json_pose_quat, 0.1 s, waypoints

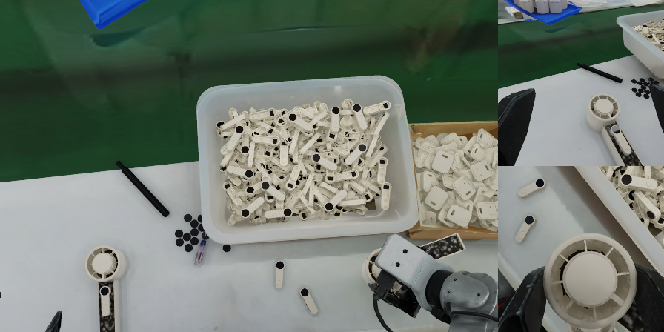R 172 -213 122, 33 40 -85, 78 -63 0, 57. L 163 284 187, 89 -36 -26, -37 -93 2, 82. Camera 149 -11 867, 26 -2 -97, -10 -100 0
{"right": {"position": [0.172, -0.213, 0.122], "rotation": [0.116, -0.868, -0.417, -0.243], "gripper": 0.057}, "left": {"position": [0.163, 0.284, 0.187], "rotation": [0.123, 0.781, -0.144, 0.595], "gripper": 0.082}}

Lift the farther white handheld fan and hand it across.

{"right": {"position": [0.169, -0.215, 0.137], "rotation": [0.119, -0.858, -0.439, -0.237], "gripper": 0.043}}
